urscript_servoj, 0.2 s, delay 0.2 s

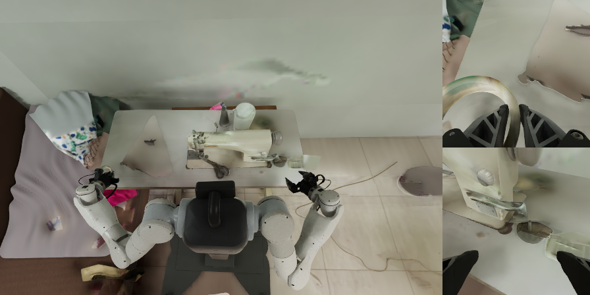R joints -128 -75 149 -123 7 29 73, 260 -391 130, 75 35 -57, 42 -91 -1, 82. L joints 111 -55 -140 -87 -5 35 -56, 335 587 59, 75 -2 -67, -3 -100 0, 12. Camera -167 -18 1246, 48 -1 -88, -2 -100 -1
servoj([-2.2320, -1.3096, 2.5977, -2.1397, 0.1304, 0.5077, 1.2750]) # right
rq_move(0) # right
servoj([1.9353, -0.9604, -2.4433, -1.5201, -0.0866, 0.6078, -0.9703]) # left
rq_move(219) # left

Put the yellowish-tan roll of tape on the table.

servoj([1.9384, -0.9621, -2.4450, -1.4959, -0.0912, 0.5892, -0.9626]) # left
rq_move(255) # left
